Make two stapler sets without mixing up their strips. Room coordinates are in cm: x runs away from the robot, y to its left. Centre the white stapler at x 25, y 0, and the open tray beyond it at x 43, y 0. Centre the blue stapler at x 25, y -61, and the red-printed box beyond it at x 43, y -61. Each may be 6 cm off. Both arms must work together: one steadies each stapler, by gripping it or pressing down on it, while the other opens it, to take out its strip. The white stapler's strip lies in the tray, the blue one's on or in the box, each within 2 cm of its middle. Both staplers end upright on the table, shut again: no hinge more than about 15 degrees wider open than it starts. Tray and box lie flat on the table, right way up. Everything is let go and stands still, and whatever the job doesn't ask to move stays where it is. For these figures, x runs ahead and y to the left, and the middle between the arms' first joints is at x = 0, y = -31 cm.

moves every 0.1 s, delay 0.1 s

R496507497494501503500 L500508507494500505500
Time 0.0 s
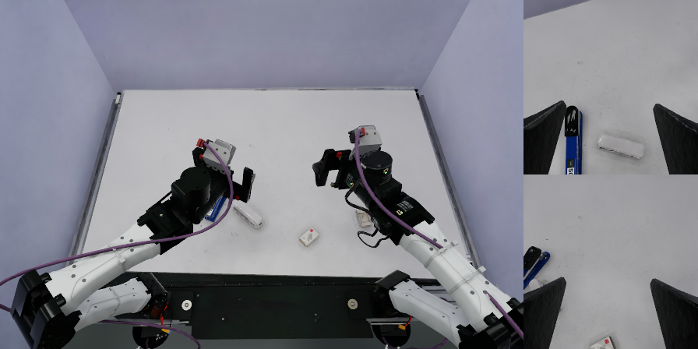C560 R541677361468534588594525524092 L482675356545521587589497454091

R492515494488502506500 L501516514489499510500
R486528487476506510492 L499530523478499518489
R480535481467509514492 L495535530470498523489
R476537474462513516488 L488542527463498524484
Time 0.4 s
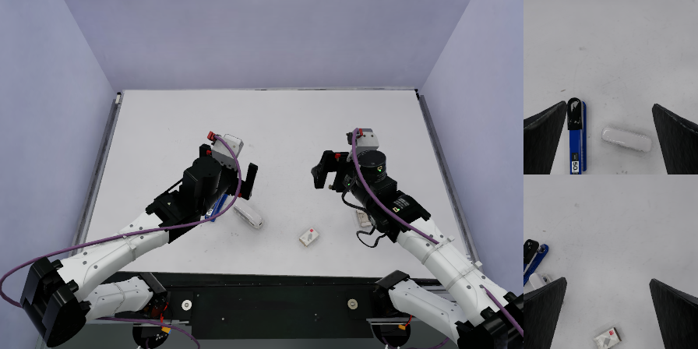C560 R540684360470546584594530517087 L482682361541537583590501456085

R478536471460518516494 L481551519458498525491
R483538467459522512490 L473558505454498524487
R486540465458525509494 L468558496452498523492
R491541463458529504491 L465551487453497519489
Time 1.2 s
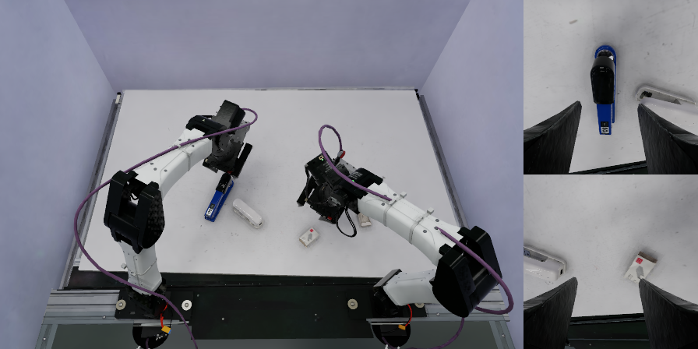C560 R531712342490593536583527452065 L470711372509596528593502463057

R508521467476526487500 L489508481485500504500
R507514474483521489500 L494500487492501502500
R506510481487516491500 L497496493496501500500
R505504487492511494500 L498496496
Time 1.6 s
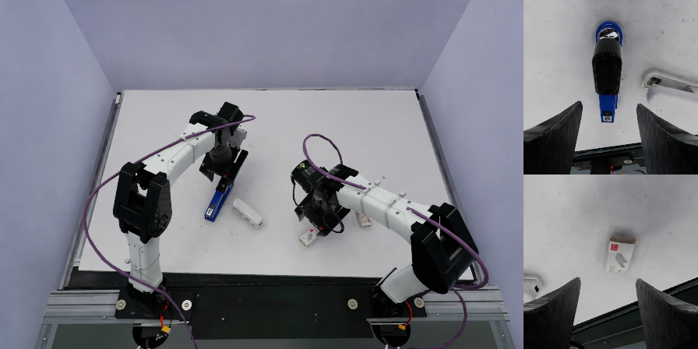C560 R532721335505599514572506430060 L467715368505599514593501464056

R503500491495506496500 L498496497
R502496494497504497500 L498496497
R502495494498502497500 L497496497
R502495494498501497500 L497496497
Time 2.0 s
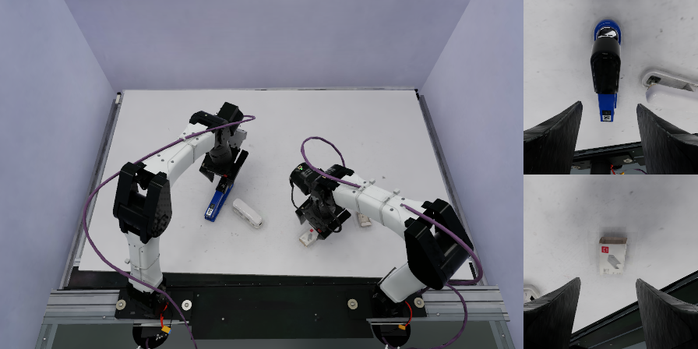C560 R533722333509599510567501426060 L467715368505599513593500464056

R501495495498501497500 L497496497
R501495495498500497500 L497496497
R501495495498500497500 L497496497
R502496495498500497500 L497496498
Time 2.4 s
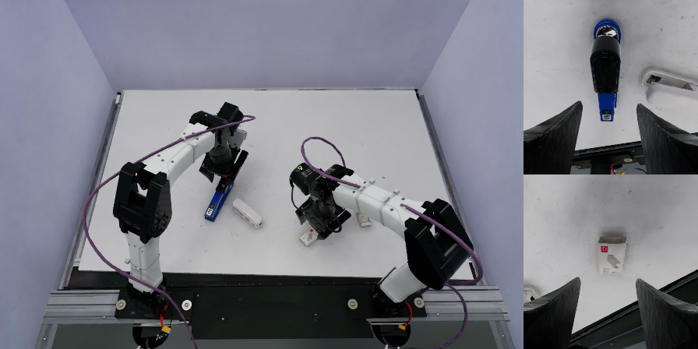C560 R533722333509599509566501425060 L467715367505599513593500464056

R502496495498500497500 L498496500
R502496495498500497500 L500497501
R502496495498500497500
R502496495498500497500
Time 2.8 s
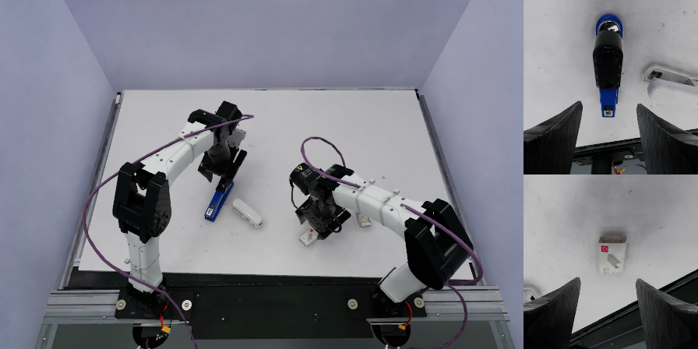C560 R533722333509599509566501425060 L466714367505599512593500464056

R502497496
R502498497
R502499498
hold
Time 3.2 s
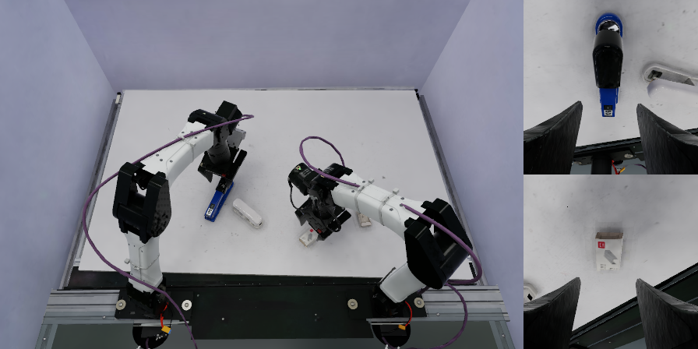C560 R533721332510599508567499425060 L466714367505599512593500464056

hold
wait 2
R498508500 L500508500
R496517498 L498516500
R495526498501501500500 L498525500500501500500
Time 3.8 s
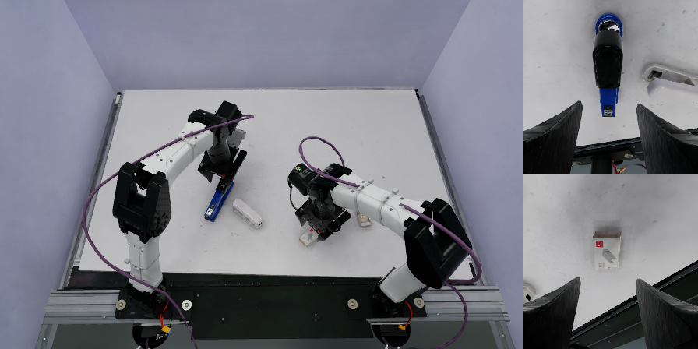C560 R533721332511599507566498425060 L466714367505599512593500464056

R497533498 L497532499
R500535499501502500492 L498531500500501500492
R500532502501501500492 L499530503501501500492
R499525503502501501493 L499524503501500500494
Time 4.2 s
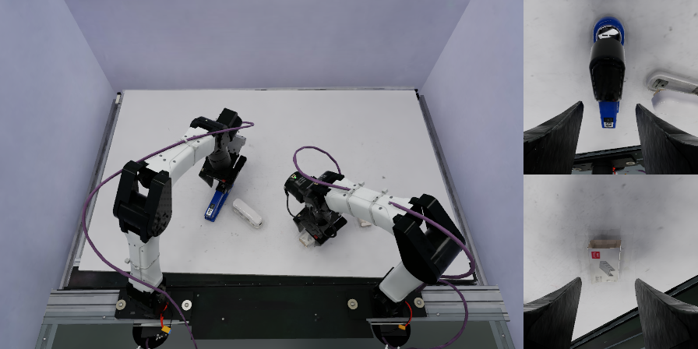C560 R532729330512599506566496425056 L465721366504599511593500463051

R499519503 L499519503
R500513502 L499513502
R501509501 L499510501
R502508500 L498508499
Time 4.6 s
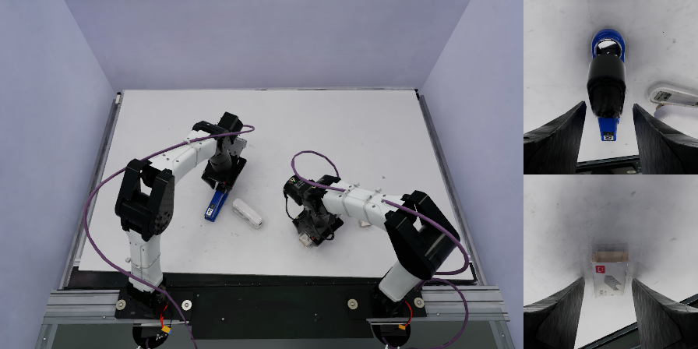C560 R531733331511599507566498424052 L466724367505599512593500463048

R503508498 L497508498
R504508497 L497508497
R504508497 L497508497
R505507497500500499492 L497508497499500501492
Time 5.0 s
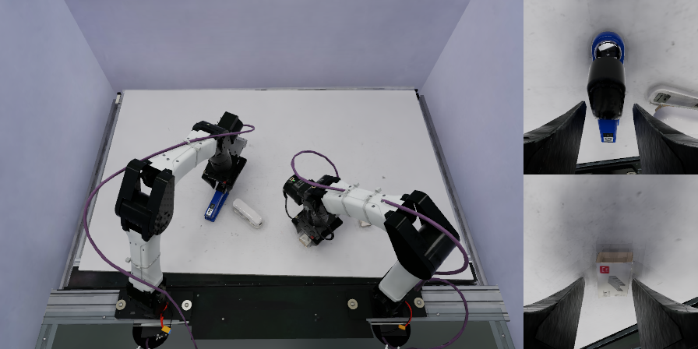C560 R531733332510599508565499424052 L466724368505599512593500463048

R505507497500500499492 L497508497499500501492
R505507497500500499484 L497508497499500501484
R505507497500500499484 L497508497499500501484
R505507497500500499484 L497508497499500501484
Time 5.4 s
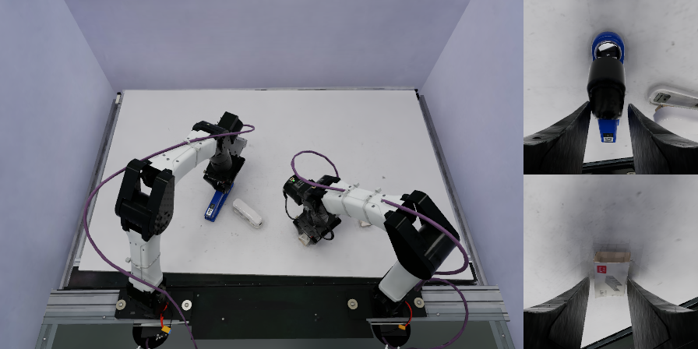C560 R531733332510599508565499424038 L466725368505599512593500463034

R504506497500500499484 L497507497499500501484
R504506497500500499492 L497507497499500501492
R504506497499500499492 L497506497499500501492
R504498497499500498492 L497496497499499501492
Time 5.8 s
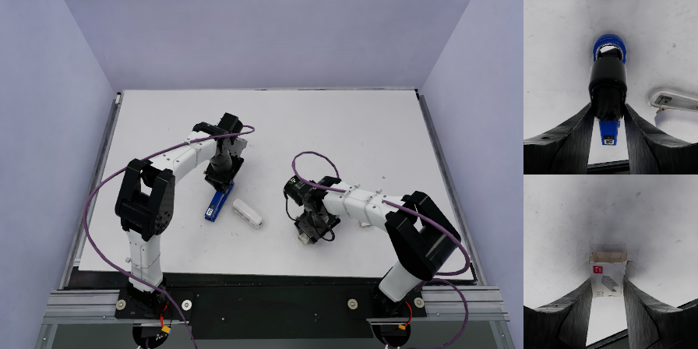C560 R531734332510599508565500424033 L466726368505599513593500462030

R504489497 L497485497
R504475497 L497470496
R504462497 L497455497
R502456500 L498449498
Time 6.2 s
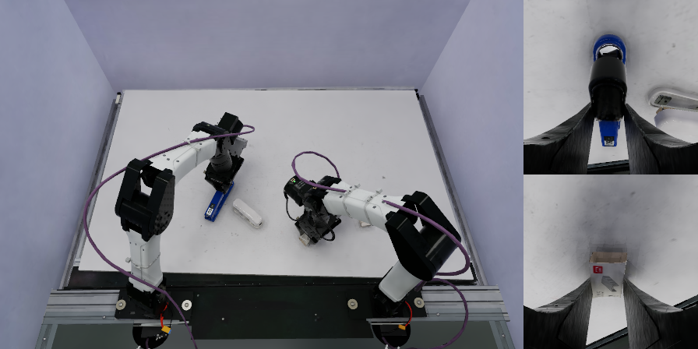C560 R532732331511599507565498424033 L466724368505599512593500462030

R500455502 L498450498
R502468500 L497462497
R504480498 L496472495
R503494498 L496488496
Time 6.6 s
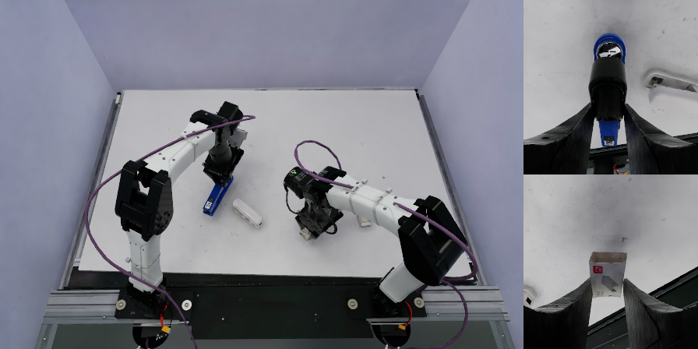C560 R531723331511599507565498424033 L466716368505599512593500462030

R501502500 L497499497
R499504502 L498501499
R499505502 L499500500
R499504502 L501492504504499498490
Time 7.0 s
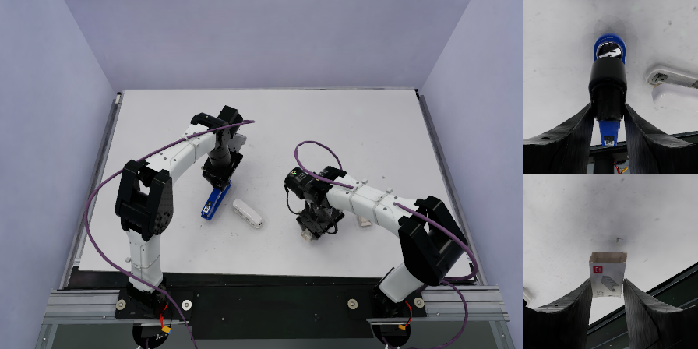C560 R532724331512599506565497424033 L465718366503600508593500462030

R499503502 L502489506504500498490
R499502502 L501488505504500498490
R499502502 L500488503503499499490
R500501502 L500488503503499499490
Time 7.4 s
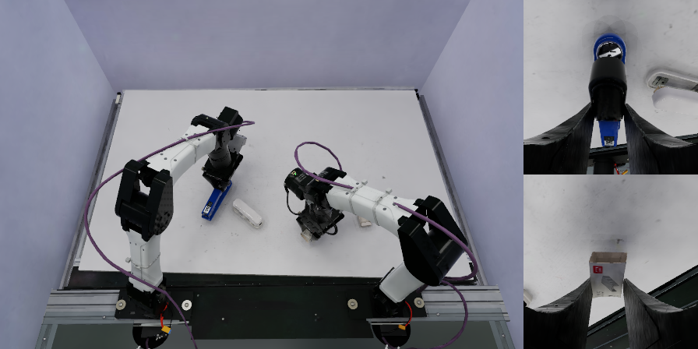C560 R532724331512599506565497424033 L465719366504600509593500462030

R500501502 L500488503503499499490
R500501502 L500488503503499499490
R500501502 L500488503503499499490
R500501502 L500488503503499499490
L500488503503499499490
L500488502503500499490
L500488502503500499490
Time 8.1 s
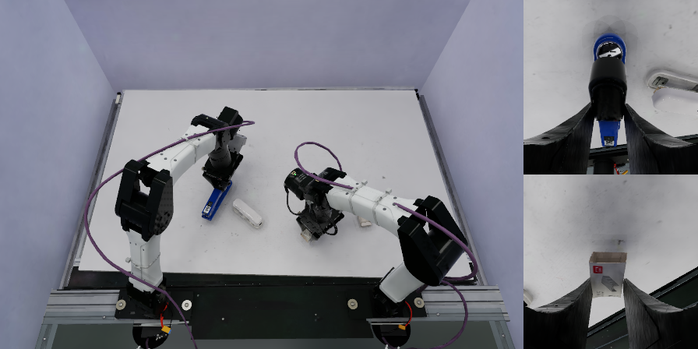C560 R532725331512599507565498424033 L465719366504600509593500462030

L500488502503500498490
L500488502503500498490
L500489502503500498490
L500488502503500499490
L501488502503500499490
L501488502503500499490
R502500509 L509482502503493499490
R504500519 L518476503503487499490
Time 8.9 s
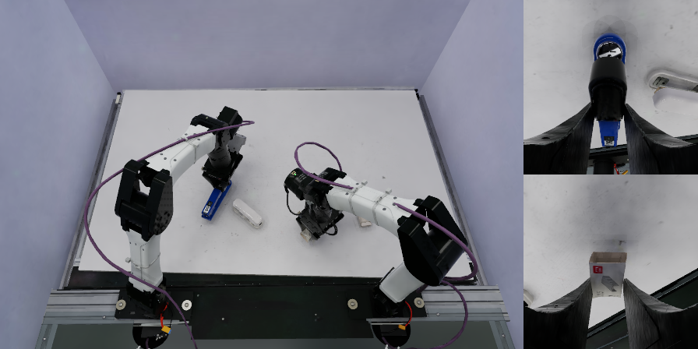C560 R532725331512599507565498424033 L465719366504600509593500463030

R510500537 L536466502503475499490
R513500554 L550462500502465499490
R518499567501499501490 L562476492499457500490
R523499571501497501490 L564491484496451502490
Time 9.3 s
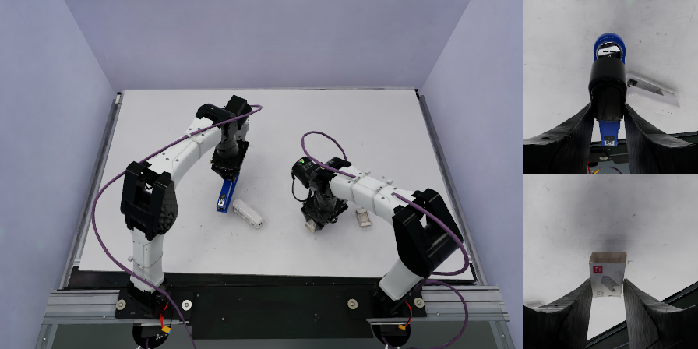C560 R536725341512599506562497422033 L476709370505599516598498482030

R531499569501496501490 L559511478494448503490
R537499567501495501490 L555521478495447504490
R543500562500495501490 L544528479496452504490
R546500558500494501490 L537529485499458503490
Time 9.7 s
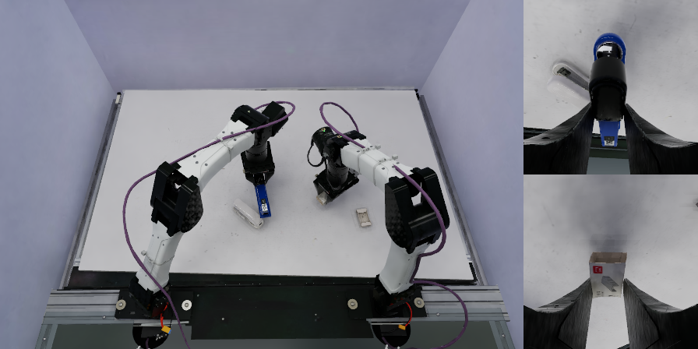C560 R547725362512599507560498420033 L497712365499599513597498523030

R550500553499494501490 L522529492500470502490
R552500547498494501490 L511528498502480502490
R551503539498494501490 L503525501502488502490
R547505532498494502490 L501521503502493502490
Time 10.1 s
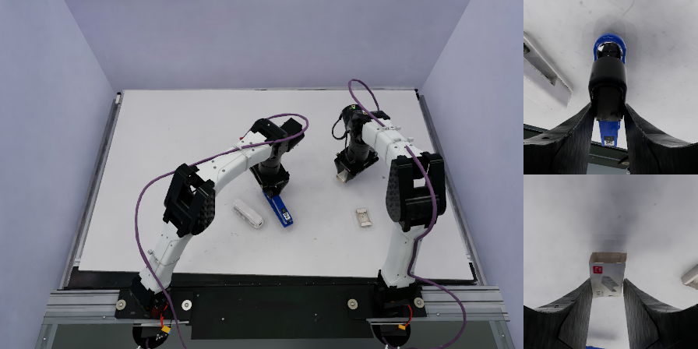C560 R565725380513599509559499420033 L504720360494599509588501548030

R529514518497494502490 L502512504502496501490
R513521510497495502490 L502507503502497501490
R498521504498495503490 L500506501501498502490
R493518505500496503490 L499506500501498503490
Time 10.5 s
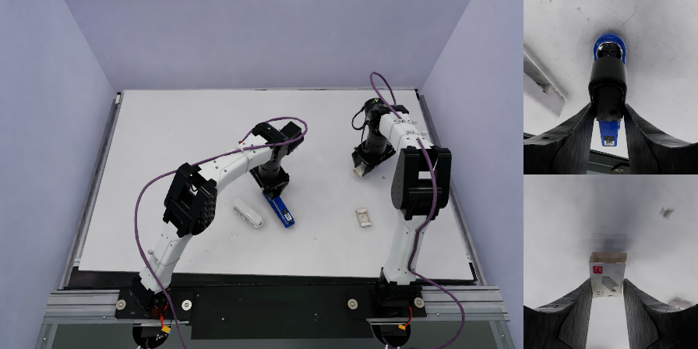C560 R577728386514599506560497420033 L505722361494599510586500551030

R493514504500497503490 L498506499501499503490
R492511504500497503490 L498506499501499503490
R492509503499497503490 L498506499
R492509502499498503490 L498505500
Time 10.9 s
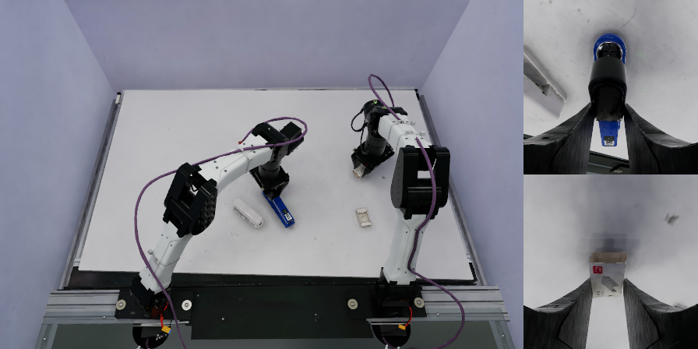C560 R577730386514599507561497421033 L504723361494599510586500552030

R492509502499498503490 L499504500
R492509502499498503490 L499504500
R492509502499498503490 L499504499
R492509501499498503490 L499504499
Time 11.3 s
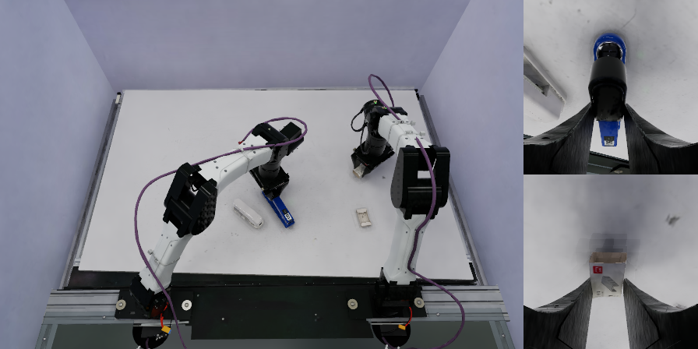C560 R577730386514599508561497421033 L504723361494599510586500552030

R492509501499498503490 L498504500
R493508501499498503490 L498504500
R494507501499498503490 L498504500
R494506501499498502490 L499504499
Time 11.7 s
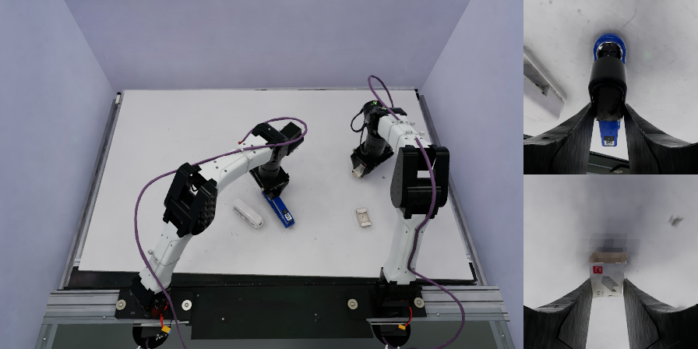C560 R577731386513599507561498421033 L504723361494599510586500552030

R494506501499498502490 L499504499
R494506501 L498504499
R494506501 L498504499
R494505501 L499504499
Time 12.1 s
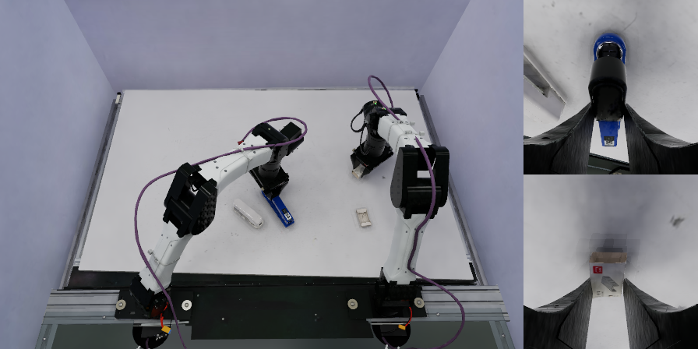C560 R577731386513599507562498421033 L504723362492599511585501553030

R494505501 L500503499
R495504501 L500502499
R495503501 L501502499
R496502501 L501502499
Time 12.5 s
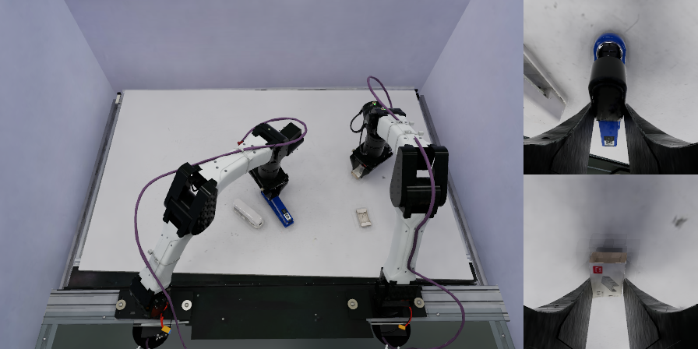C560 R577732386512599507562498422033 L504723362492599511585501553030

R496502501 L501502499
R497502501 L500502499
R497502501 L501502499
R497502501
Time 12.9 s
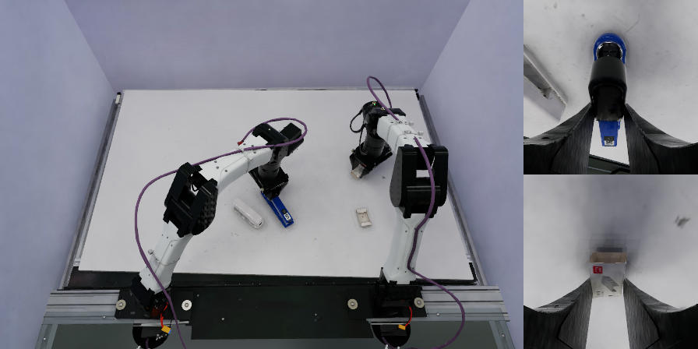C560 R576732386512599507562498422033 L504724362492599511585501553030

R497502501
R497502501
R497501501
hold
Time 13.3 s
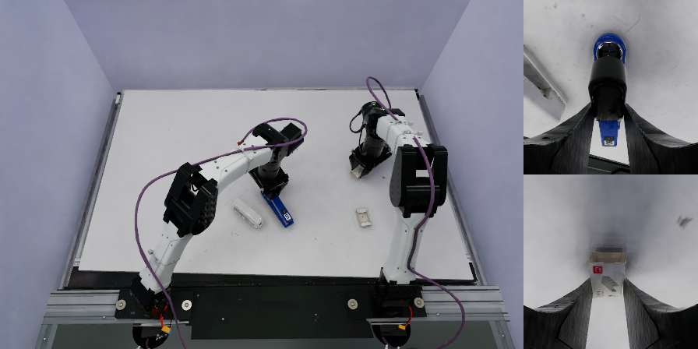C560 R576732386511599507563498422033 L504724362492599511585501553030

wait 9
R501501501 L501501500
R501502501 L501502500
R501504501 L500504500
R501505500 L500505499
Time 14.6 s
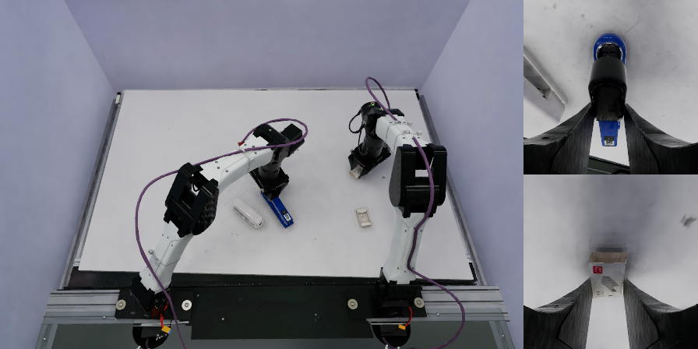C560 R575733387511599507563498422033 L504724362491599511585502553030

R501505499 L500505499
R501505498 L500505499
R501505497499501500522 L500505499499500500522
R501505497498501500522 L499506499499500500522
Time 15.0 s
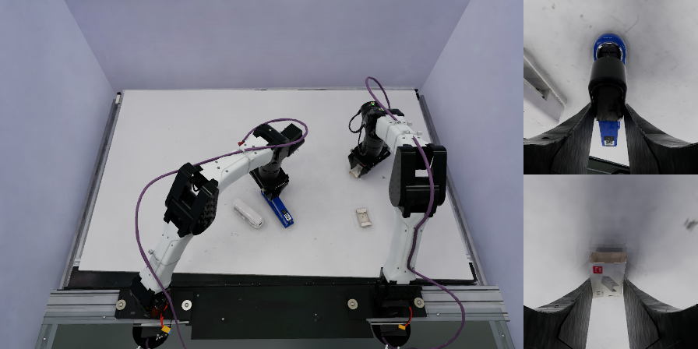C560 R575733387511599508563499422034 L504724362491599511585501553031

R501505496498500500519 L499505499499500500518
R501505496 L498504498
R501503496 L498504497
R501502497 L497504497
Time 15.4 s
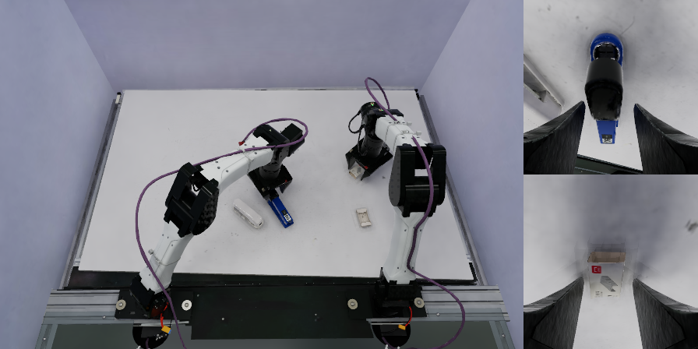C560 R575734387511599508563499422054 L504725362492599512585500553050

R501502497 L497504496
R500492496 L497494496
R500481496 L497484496
R503465498500499500500 L499469496498501500500
R507449500503498499500 L502456496499503499500
R521441504509491497500 L510464494499511498500
R535438504514485495500 L515478489499518498500
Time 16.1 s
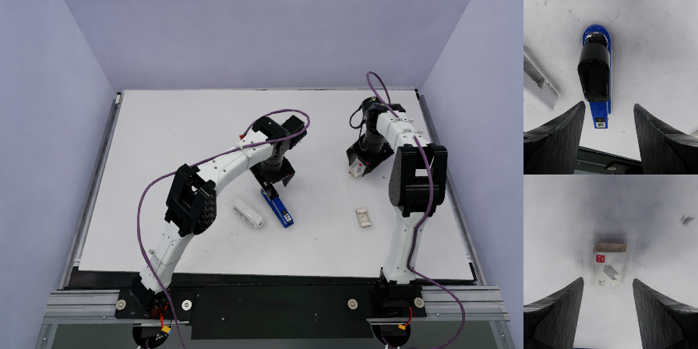C560 R575728388511599508565499424054 L507716364496599516585495552050

R551433504520479491500 L527497485499530497506
R564429506524476487500 L536507484501538495506
R565435503523475483500 L545507487505545492508
R561442502521475480500 L551503492508548489500
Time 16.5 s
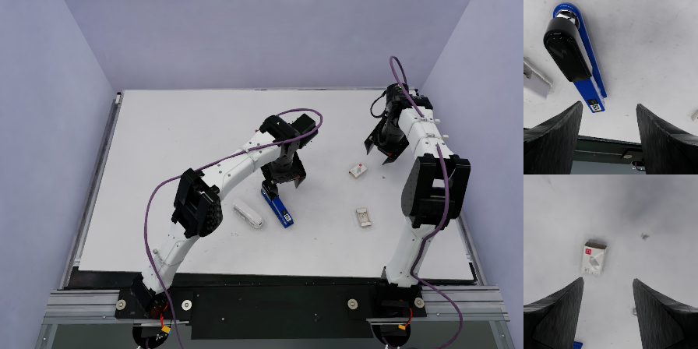C560 R589711389514596526577506436054 L515714361503599516595492530056

R548455502516479481500 L556499496512549487506
R538465502512483483500 L558499498514550486500
R524476503509489487500 L558500496516550486506
R515483502506493491500 L559499495517550486500
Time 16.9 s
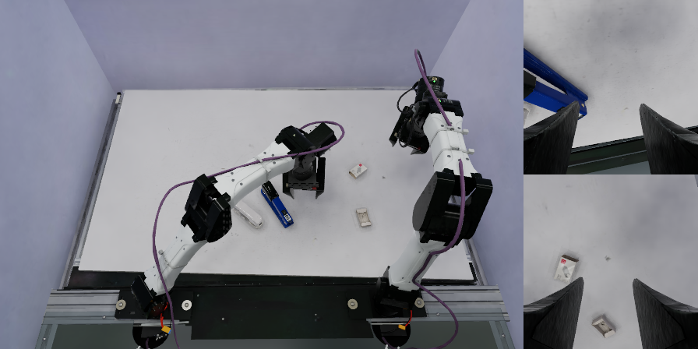C560 R602700390520588542588503453054 L530716357520596518597482486063

R510487501505497494500 L560498495519549485506
R509487501505500496500 L562497495521549484500
R508487501505501496500 L562496493522548484507
R508487500505502497500 L563496493524548484500
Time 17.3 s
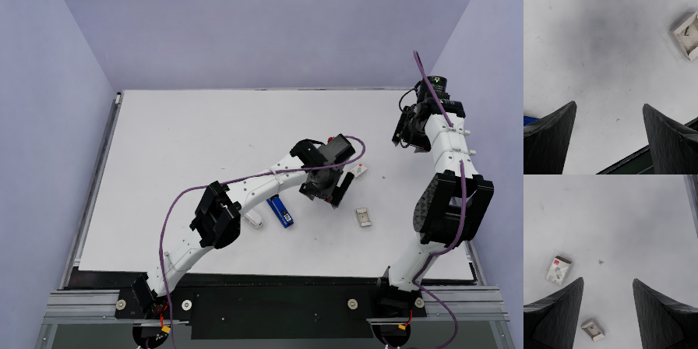C560 R604699390521587544591500458054 L545718353538591518579478443070

R508487500505502497500 L563496491525547484506
R508487500505502497500 L563494490526546483500
R508487500505502497500 L557490490524541484500
R508487500505502497500 L552487492522536484500
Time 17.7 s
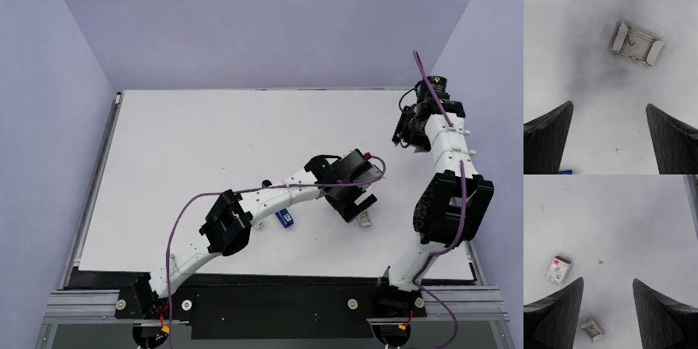C560 R604699390521587544591500458054 L560722348554583514545485412076

R507487500505502497500 L542487496518528485500
R507487500505502497500 L532489499515522487500
R506488500505502497500 L523489502510514490500
R506489500504502498500 L515493503507509492500
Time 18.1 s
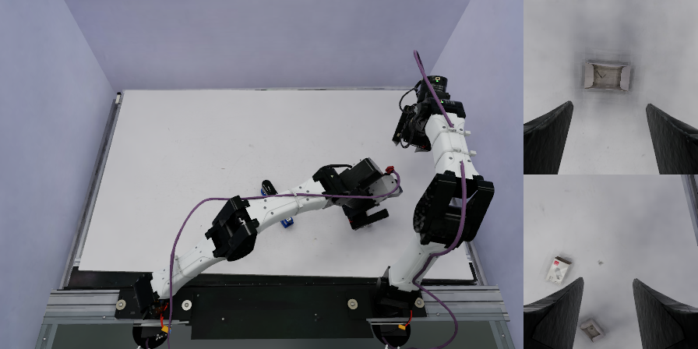C560 R604698390521587545591500458054 L570721345565576510520497402076

R506491500504502498500 L510495502504506494500
R506491500504502498500 L509495502503505495500
R505491500504501498500 L508492501502505495500
R505491500503501498500 L509490501502504495500
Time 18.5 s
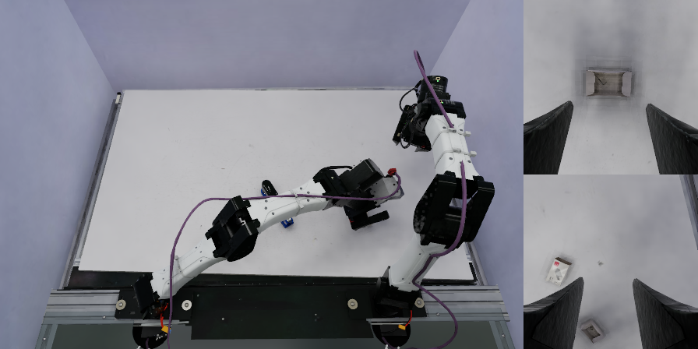C560 R604698390521586545591500458054 L571722345565575510518498402076

R505490500503501498500 L509490501502504495500
R504490500503501498500 L509490502502503495500
R504490500504502498500 L509490502502503495500
R505490500504502498500 L508490501502503495500
R505490500503502498500 L508490501502503495500
R505490499503502498500 L508490501502503495500
R505490500503502498500 L508490501502503495500
R506490499503502498500 L510498502502502495500
R506490499503502498500 L511506504502500495500
R505490500504502498500 L512514503502500495500
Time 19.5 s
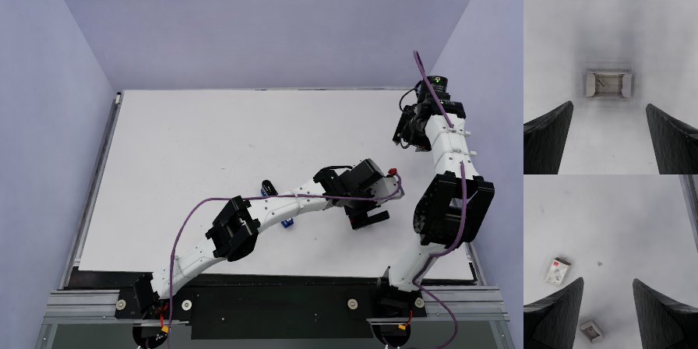C560 R604699390522586545591499458054 L572722346566574510517499401076

R505490500503502498500 L510524502501499497500
R505490500503502498500 L509527502501499498495
R505490499503502499500 L509525503501499498495
R505490499503502499500 L507519503
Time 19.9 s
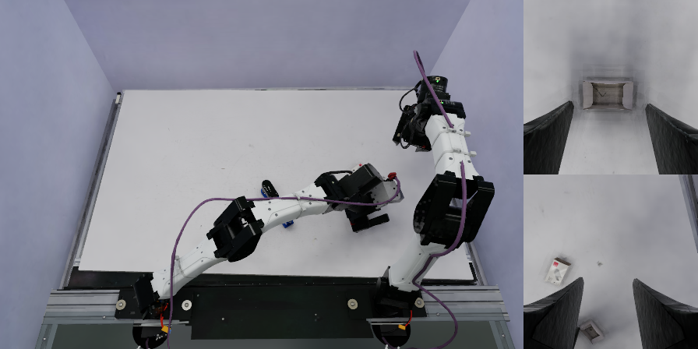C560 R604699390522586545591499458054 L573728346567573511517499401073

R505490500504502499500 L506514504
R504490500503501499500 L505507504501499497500
R504490500503501499500 L505503504501499497500
R504490500503501499500 L503503503
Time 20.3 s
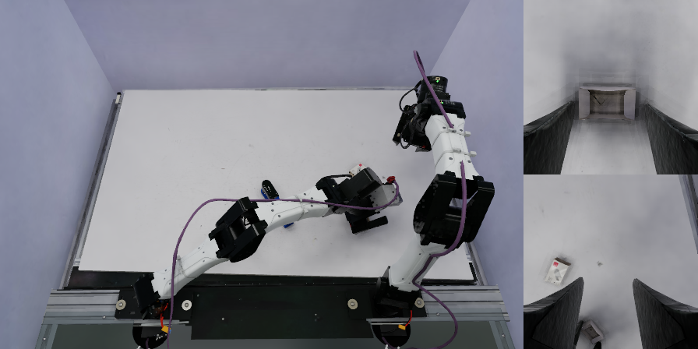C560 R604699390522586545591499458054 L574732346567573511516499401071

R504490500503501499500 L502502502
R503490500504501499500 L501503502
R503490500503501499500 L501502502
R503491500503501499500 L501502502
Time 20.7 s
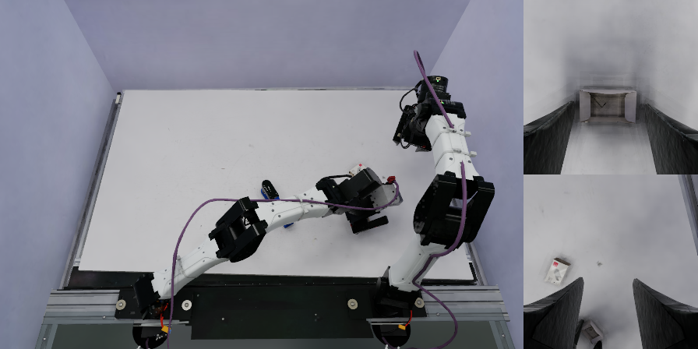C560 R604697390522586546591499458054 L575732346568572511516500401071

R502494501 L500502501
R502496501 L500502501
R502496501 L500503501
R502496501 L500503502
R502496501 L500502501
R502496501 L500502501
R502496501 L500502501
R502496501 L500503502
R502497501 L500502502
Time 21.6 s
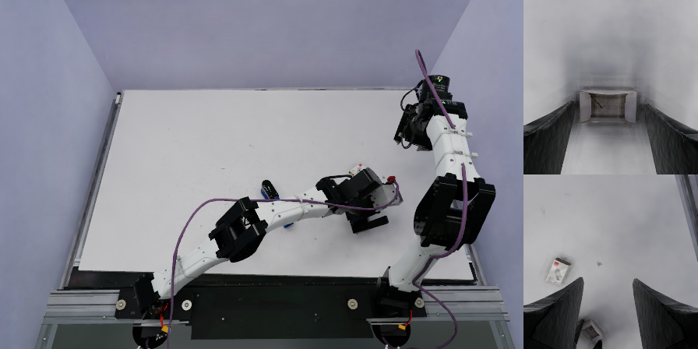C560 R605697390522586547591499458054 L575732346568572511516500401071

R501498501 L500502501
L500502501
L500502501
L500502501
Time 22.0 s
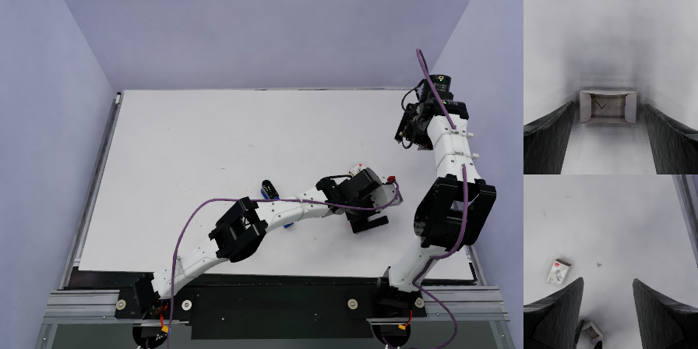C560 R605696390523585548591500458054 L575732346569572511516500401071

L500503501
L500503501500499500492
L499502501500499500492
L499502501500499500484
L499503500500499501484
